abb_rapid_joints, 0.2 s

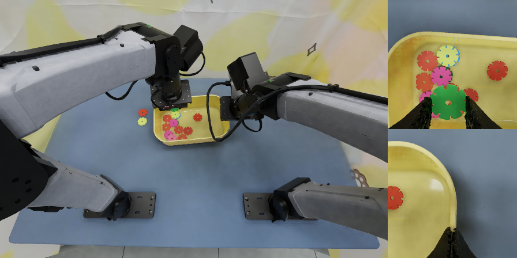R joints 26 79 45 -30 0 21, 278 -93 64, 39 19 -90, 11 -98 -16, 3. L joints -33 92 71 -60 -9 -43, 277 77 105, 21 4 -98, 17 -99 -1, 31. Camera -13 7 538, 44 2 -90, 1 -100 -2
T_ROB_R: MoveAbsJ [26.2,78.6,44.6,-30.1,-0.2,21.4], vmax, fine, tool0;
T_ROB_R: g_MoveTo 3.0;
T_ROB_L: MoveAbsJ [-33.4,91.6,70.6,-60.2,-8.5,-43.0], vmax, fine, tool0;
T_ROB_L: g_MoveTo 31.3;

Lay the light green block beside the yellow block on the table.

T_ROB_R: g_MoveTo 0.0;
T_ROB_L: MoveAbsJ [-33.2,91.7,69.9,-60.2,-8.2,-43.3], vmax, fine, tool0;
T_ROB_L: g_MoveTo 27.8;
